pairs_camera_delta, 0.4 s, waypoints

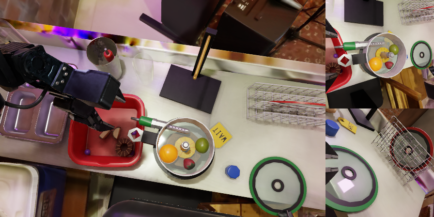R 360 317 687, -3 -79 62, 76 38 53, 14. L -109 8 512, 46 37 81, -35 91 -21, 55. Camera 802, 0 -23 -97

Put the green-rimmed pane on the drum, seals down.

R: position x=-6 y=+45 z=+4 rotation rx=+11.4 ry=-18.4 rz=+14.5 grip=+9 | L: position x=+0 y=+0 z=+0 rotation rx=+0.0 ry=-0.1 rz=+0.0 grip=+1
